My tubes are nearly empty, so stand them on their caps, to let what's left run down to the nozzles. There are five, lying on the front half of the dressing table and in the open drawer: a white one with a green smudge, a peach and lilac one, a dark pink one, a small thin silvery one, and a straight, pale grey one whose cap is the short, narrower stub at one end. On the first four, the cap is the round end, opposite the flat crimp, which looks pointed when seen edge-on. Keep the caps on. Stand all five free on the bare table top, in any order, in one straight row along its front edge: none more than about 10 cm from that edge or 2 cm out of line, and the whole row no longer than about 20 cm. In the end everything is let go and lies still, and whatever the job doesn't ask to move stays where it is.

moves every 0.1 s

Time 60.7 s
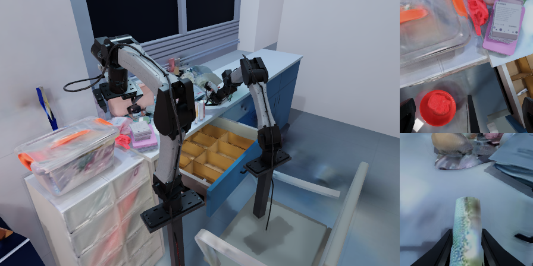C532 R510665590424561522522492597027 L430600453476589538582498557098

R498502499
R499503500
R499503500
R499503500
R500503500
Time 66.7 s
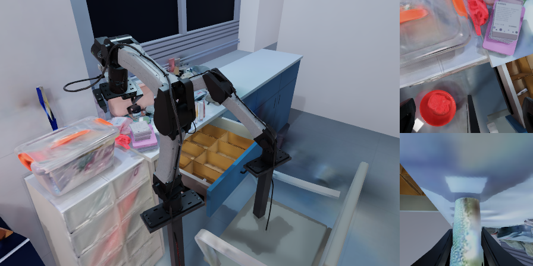C532 R490667546539572557417501556027 L430600453476589538582498557098

R503502498
R501502499
R500502498
R500502498
R500501498
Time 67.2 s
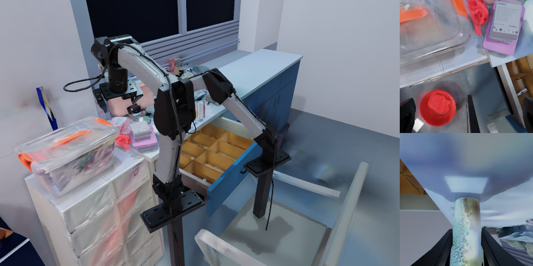C532 R490667546540572557417502556027 L430600453476589538582498557098

R500501499
hold
R499502499
R499501499
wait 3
R499502499 L509511503499502500500
R499503499 L519523506499505500500
R499503499 L518522505499504500500
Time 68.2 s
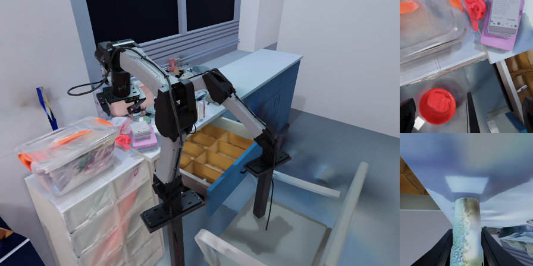C532 R490667546540572556417502556027 L432604453478590537584498555098

R499503500 L519520507500505502489
R499503500 L518519510501505503490
R499504500 L524528512500507503494
R499504499 L516519509501504502500
R499503499 L514518510501504503491
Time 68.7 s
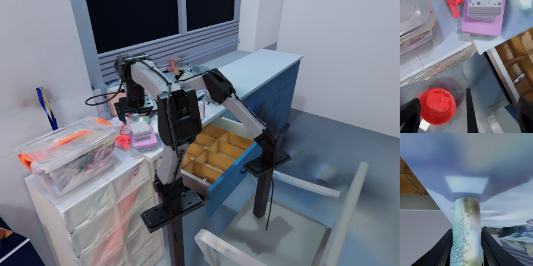C532 R490667546540572556417503556027 L444616456484592536590498544086

R499504500 L516520511501505503491
R500503500 L524528512500508503495
R500503500 L517520508500506502500
R499503499499500501514 L515518509501505503491
R499502499499500501508 L517520511501506503491
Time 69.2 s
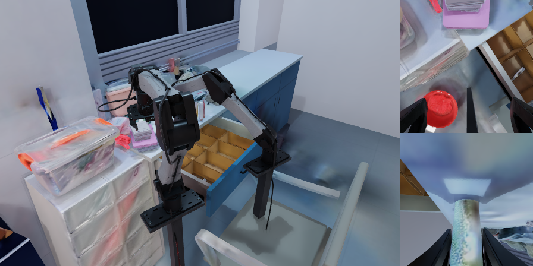C532 R490668545540574554418503556033 L452625459487592536594500534074

R500501500 L525528512500510503495
R500491504503499500500 L517520509500506502500
R499487505504499500508 L515519510501506502491
R499487505504499500508 L517520512501507502491
R499487505504499500505 L525529512500510502495
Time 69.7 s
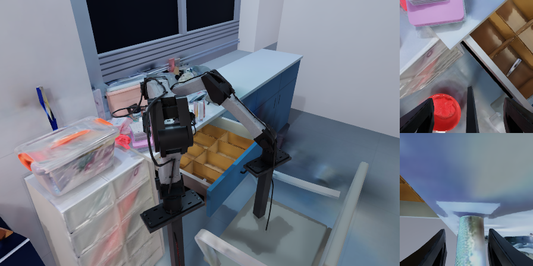C532 R490671544541575552418505557042 L462636462492593535598501519064

R499487506504499500500 L518521509500507502500
R499488505504499500500 L517521511500507502491
R499488505504499500500 L518524513500507502491
R499488505504499501500 L525532513498510502495
R499490504503499501500 L518525509498507501500
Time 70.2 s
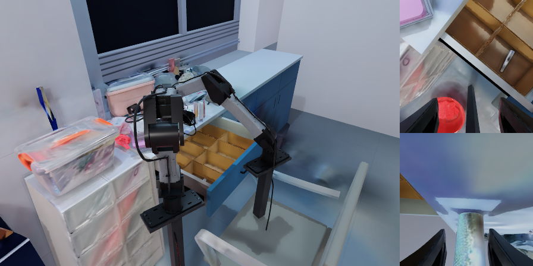C532 R491670545541573554417505556042 L472646465496594533600502504055

R494489496 L517523511500507502491
R490489489 L519525512501508502491
R487489484 L526533512499511502495
R488490485 L518526509499507501500
R491484484500502501500 L518524511500507501490
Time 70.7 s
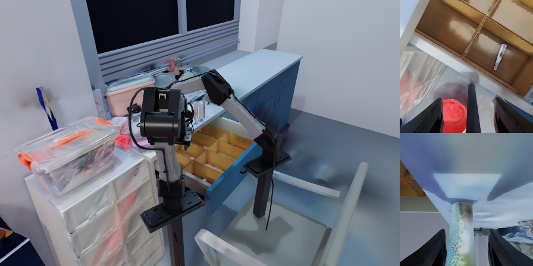C532 R487666543538573557416502555042 L480656467500595530600503492047

R495479483499503501500 L520525513500508501490
R495473483499504501500 L526533512499511501495
R498481484499504500500 L519526508499508501500
R501486485499507503500 L518525509500507501494
R504491488498510505500 L521526511501508501494
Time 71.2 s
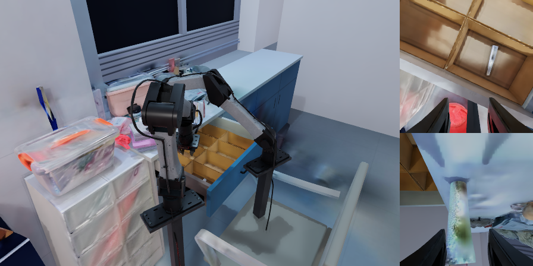C532 R483656539537573557418497557042 L489667471503596528598503480034

R504488490499512509500 L526535511499511501500
R501490491499510509500 L519528506499508501500
R501489491499511510500 L517527508500508501500
R501486492499512512500 L519528509501508501500
R499481492500513515500 L524537509499510501500
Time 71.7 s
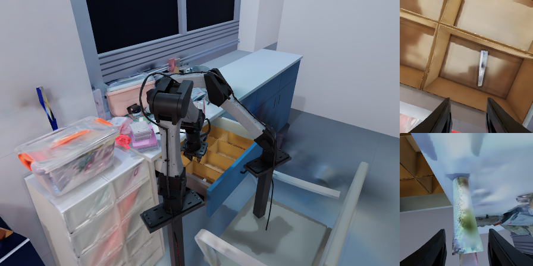C532 R484653537537575555425489565042 L497679474505597525595503469033

R500484492499511513500 L518529505499508501500
R499483492500512514500 L516528507500507500500
R499483492500513516500 L516529510502507500500
R498484493500513516500 L517532508501508500500
R498480493500516518500 L513522505501506500500
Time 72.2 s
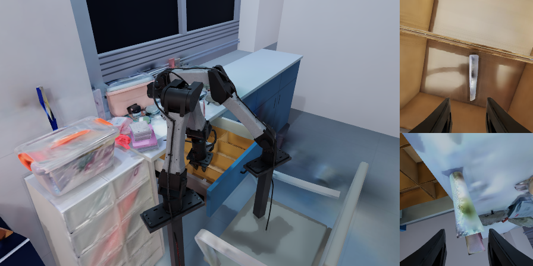C532 R483648536532578554434477572042 L502691475505598521592503462033

R499480493500518520500 L508508507502504499500
R499479494500521522500 L505500507503502499500
R501477494500522523500 L504500504
R500477495500522524500 L503501502
R500477495499522525500 L503501500
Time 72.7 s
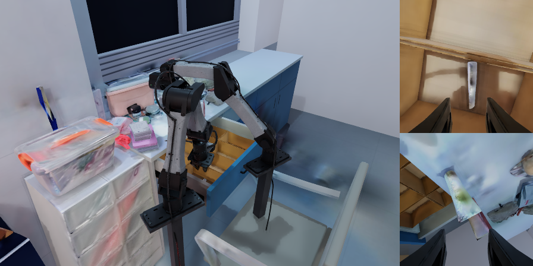C532 R483640535524583551459461583042 L504693476506597523592503460033

R499478495499523525500 L502501500
R498480495498523525500 L502501500
R497482496498523525500
R496482496498523525500
R496479497498523526500
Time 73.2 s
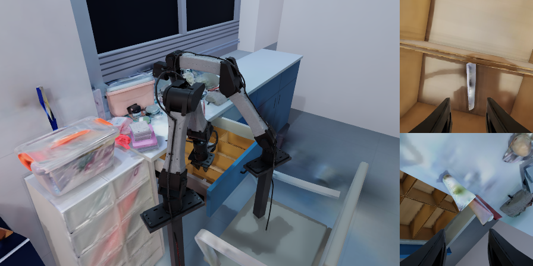C532 R484633534516587547487454588042 L504693477507597523591504459033

R496479498498523526500
R495479499498523527500
R495480500497523527500
R495481500497523526500
R495482501496523526500
